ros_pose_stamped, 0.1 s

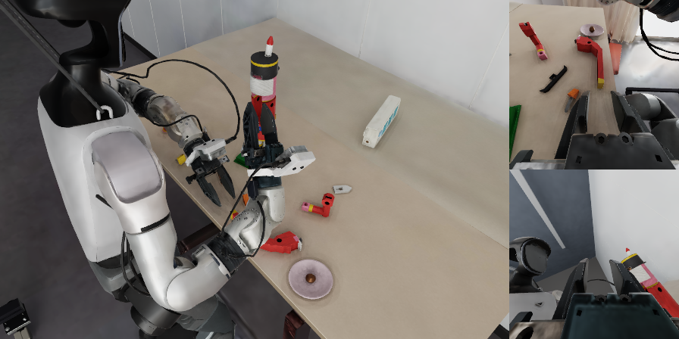R 237 -103 256, 25 61 75, 91 12 -40, 32. L 183 -63 33, 7 -85 -52, -100 -9 2, 31. Camera -66 -547 624, 40 61 -69, 83 -56 0
right_pose: {position: {x: 0.2370, y: -0.1029, z: 0.2558}, orientation: {x: -0.339, y: -0.091, z: -0.572, w: 0.741}}
right_gripper: {position: 0.0322}
left_pose: {position: {x: 0.1826, y: -0.0630, z: 0.0334}, orientation: {x: 0.648, y: -0.585, z: 0.354, w: 0.336}}
left_gripper: {position: 0.0311}

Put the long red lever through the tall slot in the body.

right_pose: {position: {x: 0.2370, y: -0.1030, z: 0.2557}, orientation: {x: -0.339, y: -0.091, z: -0.572, w: 0.741}}
right_gripper: {position: 0.0328}
left_pose: {position: {x: 0.1800, y: -0.0719, z: 0.0332}, orientation: {x: 0.638, y: -0.586, z: 0.367, w: 0.339}}
left_gripper: {position: 0.0324}
